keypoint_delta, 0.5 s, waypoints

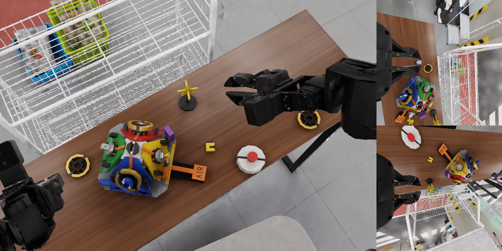R 100 846 417, -60 71 37, -27 -62 74, 16. L -310 844 189, -21 86 46, 90 -1 43, 15. Camera 1089, 0 93 36, 100 0 0

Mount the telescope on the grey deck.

R431469426434450436434425468 L550480511545459546577476559
